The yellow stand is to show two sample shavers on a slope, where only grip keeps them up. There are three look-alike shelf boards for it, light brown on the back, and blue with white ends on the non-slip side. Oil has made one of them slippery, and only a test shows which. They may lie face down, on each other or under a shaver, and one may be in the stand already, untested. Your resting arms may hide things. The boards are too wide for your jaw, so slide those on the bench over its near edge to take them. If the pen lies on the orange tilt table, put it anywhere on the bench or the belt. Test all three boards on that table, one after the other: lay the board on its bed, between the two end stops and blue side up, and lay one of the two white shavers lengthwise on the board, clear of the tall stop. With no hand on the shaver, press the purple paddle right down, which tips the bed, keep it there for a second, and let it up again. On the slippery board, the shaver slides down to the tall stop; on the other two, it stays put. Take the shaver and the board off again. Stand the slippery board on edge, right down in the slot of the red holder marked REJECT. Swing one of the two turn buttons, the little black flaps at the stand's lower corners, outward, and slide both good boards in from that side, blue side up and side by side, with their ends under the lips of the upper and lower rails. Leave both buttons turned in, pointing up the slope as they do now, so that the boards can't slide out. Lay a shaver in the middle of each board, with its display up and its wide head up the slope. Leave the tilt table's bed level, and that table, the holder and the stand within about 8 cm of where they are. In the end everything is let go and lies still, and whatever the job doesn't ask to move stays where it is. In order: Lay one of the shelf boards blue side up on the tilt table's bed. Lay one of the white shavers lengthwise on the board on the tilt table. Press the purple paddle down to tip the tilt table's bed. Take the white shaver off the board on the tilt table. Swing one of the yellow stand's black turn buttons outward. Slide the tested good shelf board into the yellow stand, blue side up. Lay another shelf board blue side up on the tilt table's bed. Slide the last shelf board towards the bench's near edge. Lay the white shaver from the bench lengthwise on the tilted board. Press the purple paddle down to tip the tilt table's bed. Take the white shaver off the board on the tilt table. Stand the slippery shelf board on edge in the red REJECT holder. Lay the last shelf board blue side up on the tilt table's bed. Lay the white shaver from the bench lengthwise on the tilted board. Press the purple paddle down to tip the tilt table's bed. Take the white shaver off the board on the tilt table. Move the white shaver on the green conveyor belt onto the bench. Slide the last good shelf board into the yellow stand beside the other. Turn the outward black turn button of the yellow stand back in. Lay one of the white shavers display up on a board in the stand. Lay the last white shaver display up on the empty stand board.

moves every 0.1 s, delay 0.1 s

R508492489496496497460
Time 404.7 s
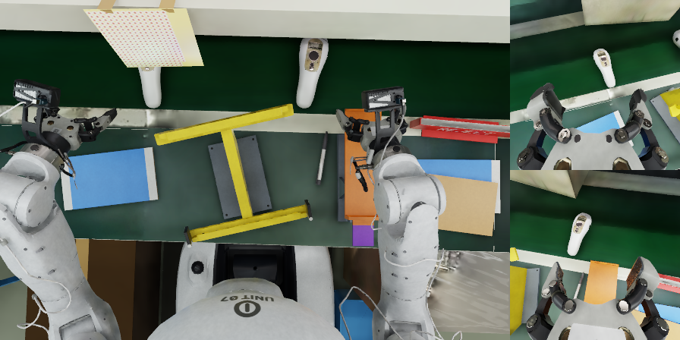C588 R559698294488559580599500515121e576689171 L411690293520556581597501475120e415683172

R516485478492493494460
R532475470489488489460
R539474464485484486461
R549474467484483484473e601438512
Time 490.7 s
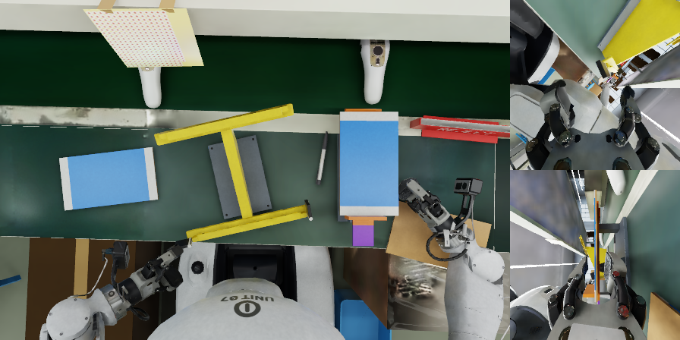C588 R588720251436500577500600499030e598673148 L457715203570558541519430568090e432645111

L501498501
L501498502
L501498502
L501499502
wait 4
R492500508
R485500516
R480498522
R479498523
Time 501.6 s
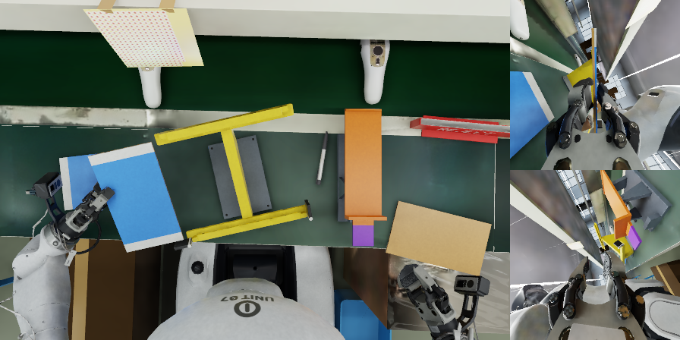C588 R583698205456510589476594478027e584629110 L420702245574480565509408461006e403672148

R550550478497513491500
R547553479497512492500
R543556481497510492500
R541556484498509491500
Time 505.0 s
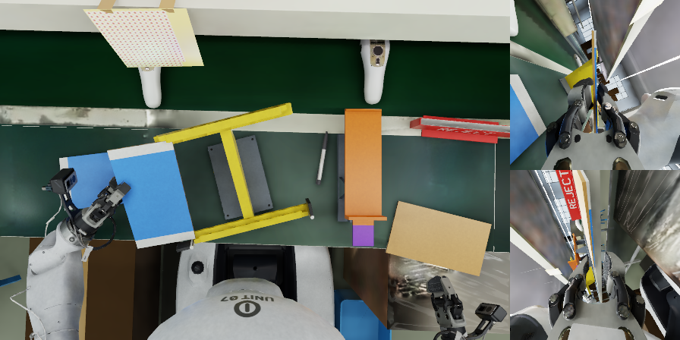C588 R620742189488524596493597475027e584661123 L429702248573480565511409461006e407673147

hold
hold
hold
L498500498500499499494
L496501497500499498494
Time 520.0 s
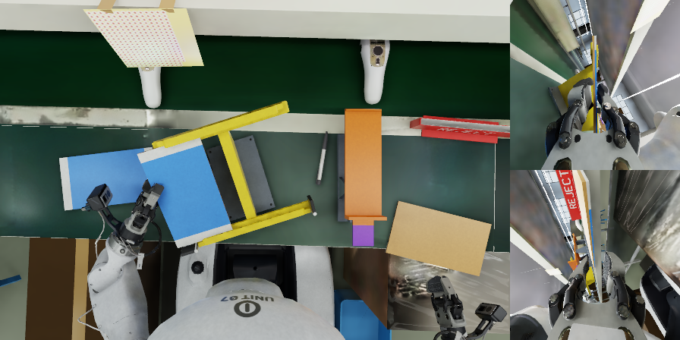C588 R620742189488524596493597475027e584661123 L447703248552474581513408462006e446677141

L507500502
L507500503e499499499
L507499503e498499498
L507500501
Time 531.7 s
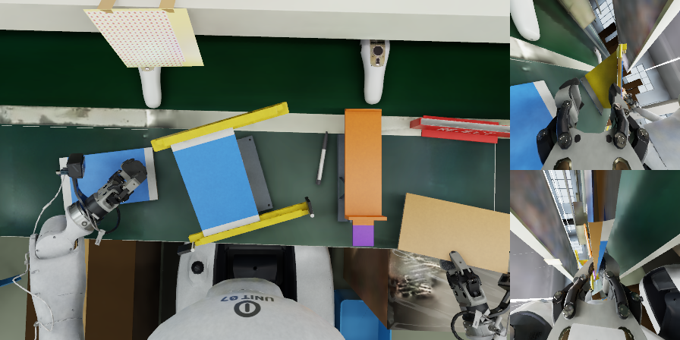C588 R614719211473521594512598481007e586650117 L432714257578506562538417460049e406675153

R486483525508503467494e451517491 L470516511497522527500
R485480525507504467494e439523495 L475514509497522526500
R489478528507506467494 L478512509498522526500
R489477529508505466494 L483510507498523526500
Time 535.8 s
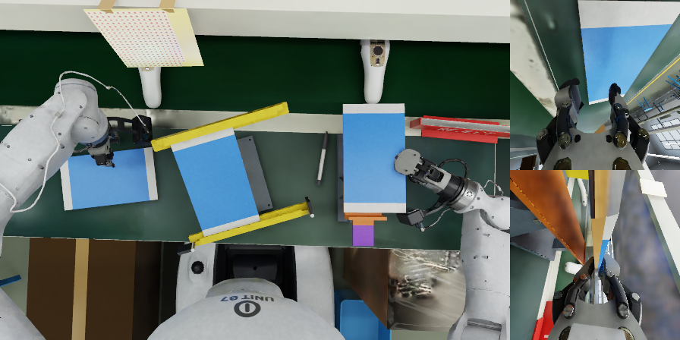C588 R577708265412500548500400500007e607672169 L404731266487596474515476404049e384636220

R500518497e505497509
R499518498e507494511
R500518496
R499514497
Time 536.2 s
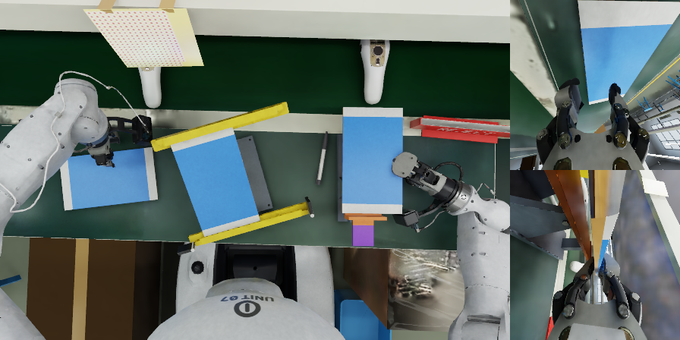C588 R578714263413498548501400499007e607672171 L404731266487596474515476404049e384636220

R499512498
R498508499500499500519e503498506
R499505499499499500519e504496504
R500502499499499499515
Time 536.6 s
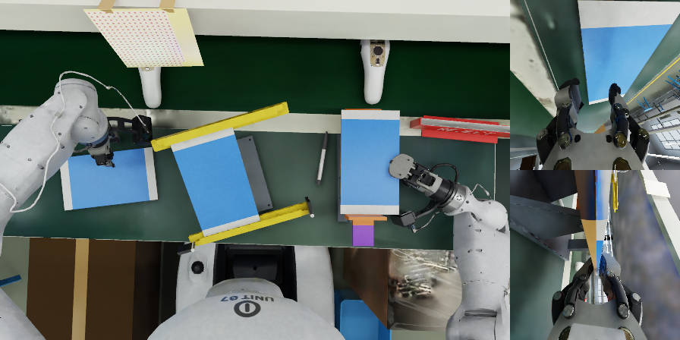C588 R578718263412498548502400499015e607673173 L404731266487596474515476404049e384636220

hold
hold
R500502499
hold
hold
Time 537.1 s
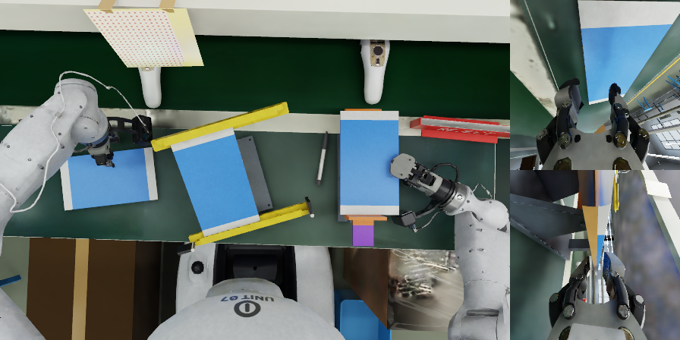C588 R578718263412499548501400500024e608672174 L404731266487596474515476404049e384636220

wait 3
L500503500
L500505500
L500506499
L500507499e503492507
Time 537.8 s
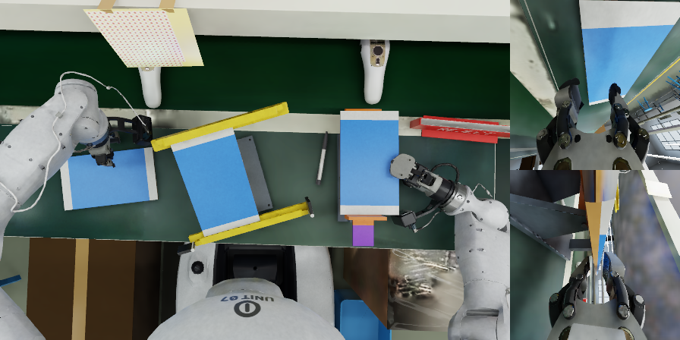C588 R578718263412499548501400500024e608672174 L404732266487596474516476404049e384636220

L500507499e503491508
L496504501
L499505501
L500507500
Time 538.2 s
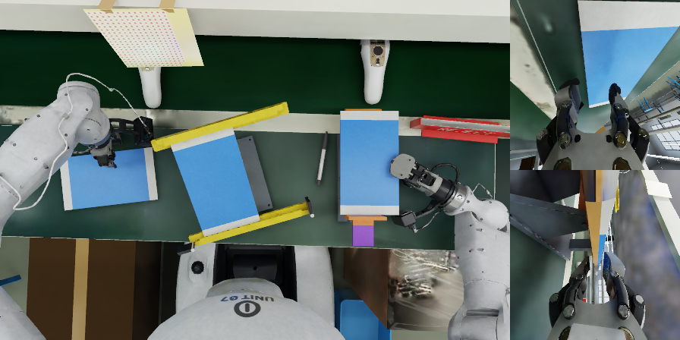C588 R578718263412499548501400500024e608672174 L404734266488596474516476404049e385634222

L500507499e504496506
L499507499e504495506
L498505501
L499505501
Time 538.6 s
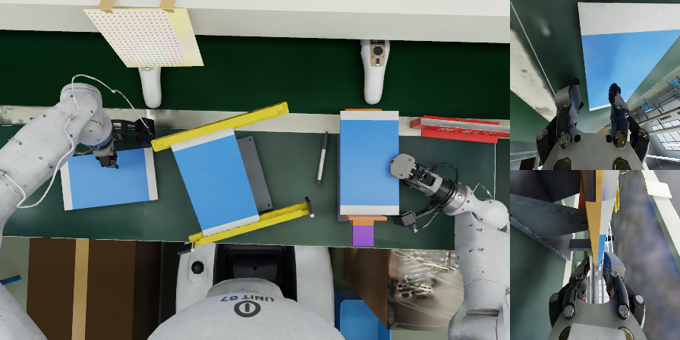C588 R578718263412499548501400500024e608672174 L404737265488596474515476404049e386633223

L500504501
L500504500
L500504499
L500504499
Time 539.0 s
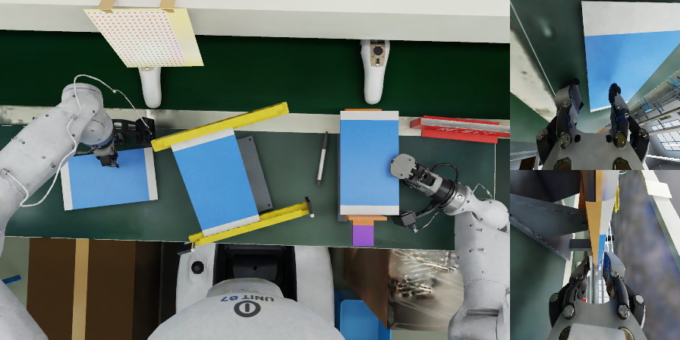C588 R578718263412499548501400500024e608672174 L404738266488596474516476404049e387634224

L500503500e503495505
L500503500e503494506
L500500500
L500500500
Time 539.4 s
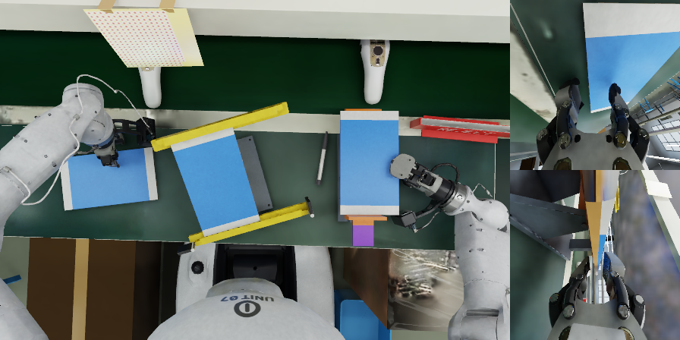C588 R578718263412499548501400500024e608672174 L404739266488596474515476404049e387633225

hold
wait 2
L500499497
L499498493
L500498490
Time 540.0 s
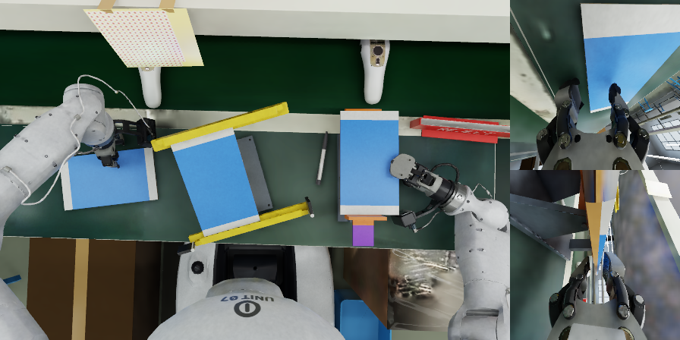C588 R578718263412499548501400500024e608672174 L404739265488596474515476404049e387632225

L500499489
L502500485500501500500
L502500482500502500500
L503500477500503500500
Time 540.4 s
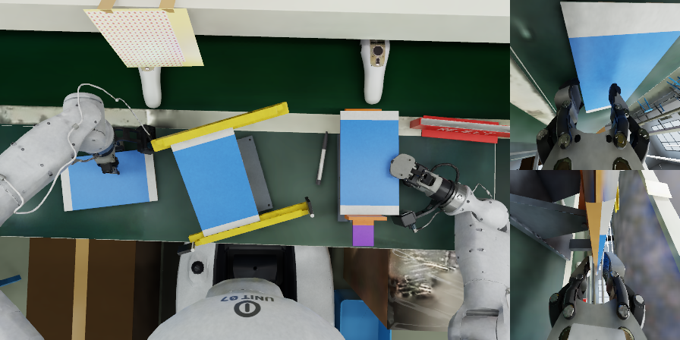C588 R578718263412499548501400500024e608672174 L404738261487596474515476404049e384631222

L503501475500504500500
L504501472499504500500e491493490
L504501471499503500500e491493490
L504500471499504500500
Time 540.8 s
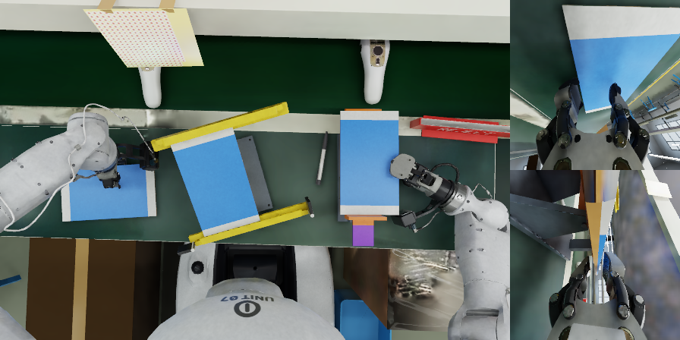C588 R578718263412499548501400500024e608672174 L405738251486596475511477403050e380629218

L503500472499504499500
L503501471499504499500
L502501470499503500500
L503501471499503500500
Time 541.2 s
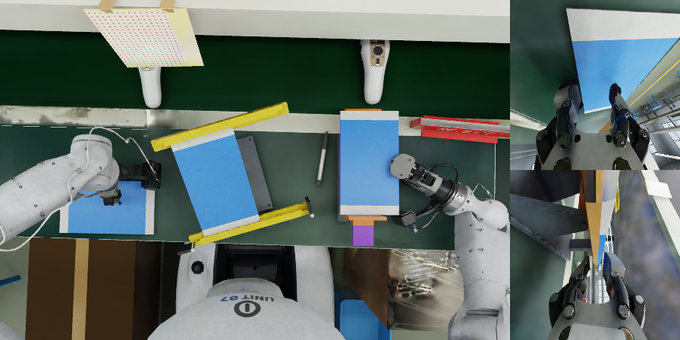C588 R578718263412499548501400500024e608672174 L406738242485596476505477403050e377628213

L502501471499503500500
L501501475499503500500
L501501478
L501501480499502500500
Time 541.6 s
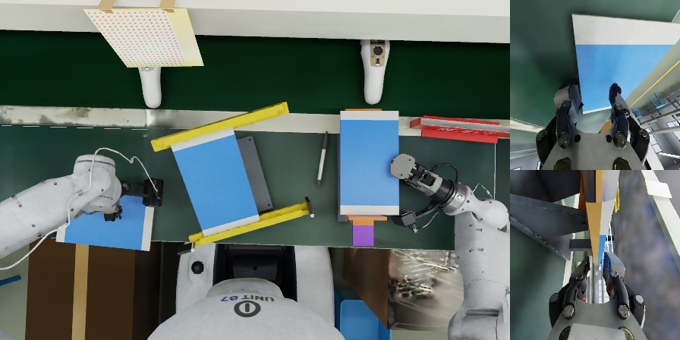C588 R578718263412499548501400500024e608672174 L407738233484596477502477403050e374627209

L500501480
L500494486
L500487493
L500482500
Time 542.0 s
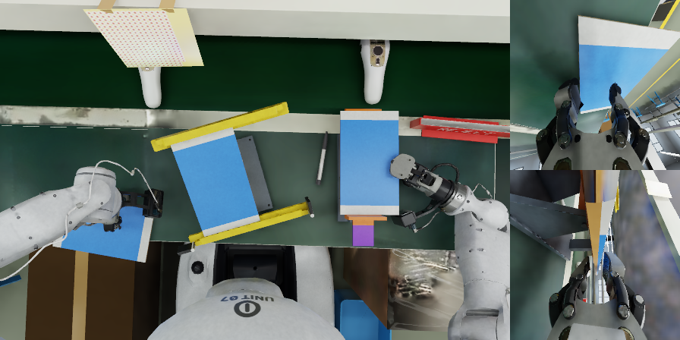C588 R578718263412499548501400500024e608672174 L407737227483596476500476403050e372626206

L500480504
L500488504
L500496503
hold
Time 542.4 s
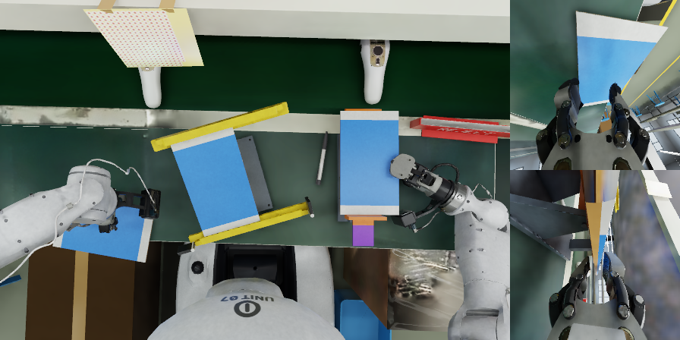C588 R578718263412499548501400500024e608672174 L407731227483596476500476403050e371623204

hold
R513500493501504500500 L498497488505502498479
R526500486501508500500 L496495475511503496479
R531501483499509500500 L495496459515504493487
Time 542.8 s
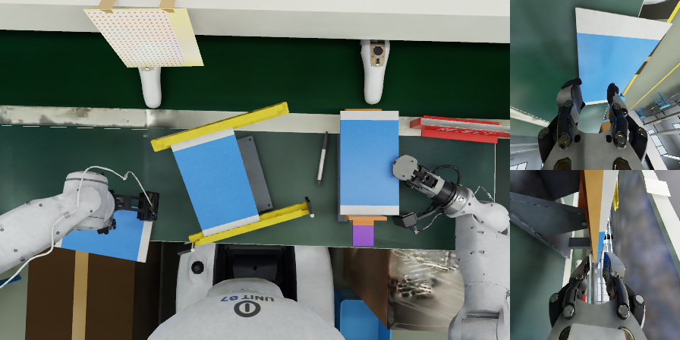C588 R581718261414498551502400499024e608671172 L406730226484597483498483402037e369621197

R529500485499509500500e512486485 L493497453519505492500
R522495493498508501500e513484488 L492498448522505491500
R515493497496505501500 L491499446524505489500
R513481509493508504540 L489502449527506489500e515455447
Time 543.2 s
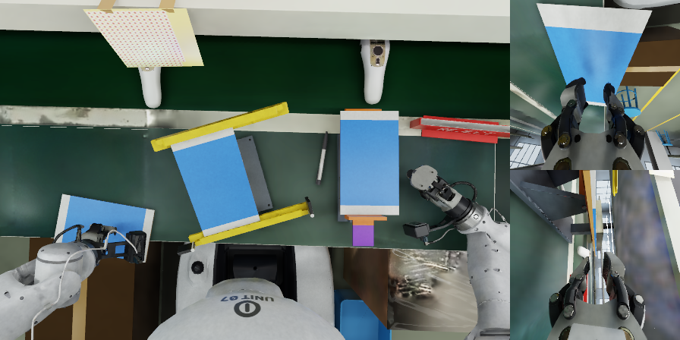C588 R591717257421498561503400501024e612666166 L402729213495599516489516402030e366611170

R516471519489511507540 L486504448528507489500e511467475
R513467526485514509540 L485508450527508489500e501493502
R510467531482517511540 L483511456527508490500
R505470534480518513532 L484514465528508490500
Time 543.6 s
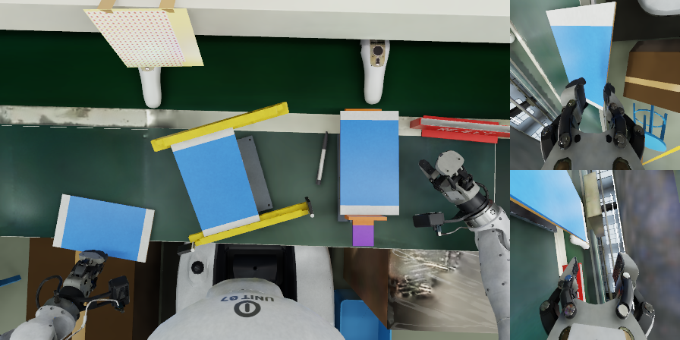C588 R598706267435502576517403517075e618657160 L398730200512583555486556418030e368603161

R503474536479519514517e515467495 L487515475522511496500e491563557
R499484521488511508505e510478499 L494512483512510498500e497543533
R494494504497501501500 L501509486505504498500e500526508
R498501498 L503506488502501498500e501513495
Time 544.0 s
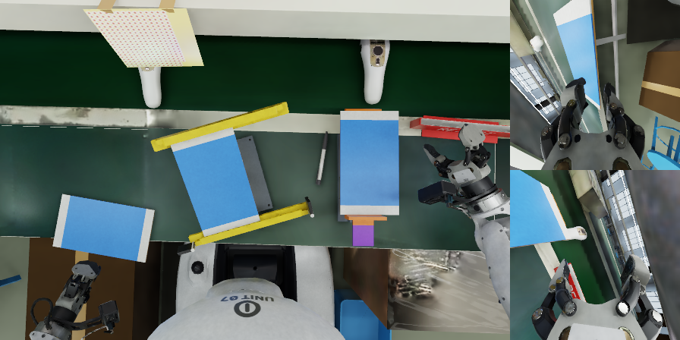C588 R600698279451511586536412532099e622647157 L394734195522567571481574436030e365618175

L501505491501500498500
L503504495501499497500
L504502497501500497500e501502483
L502501497e501500485
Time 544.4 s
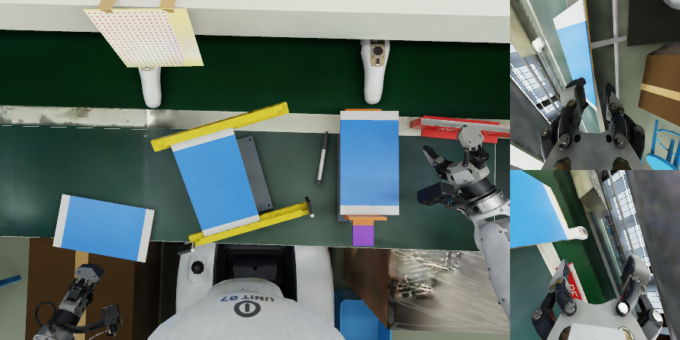C588 R600699278451511586536412532100e623646157 L395735193523565572482576437030e365621174

L498501495e501499488
L498501495
L499501496
L500500498
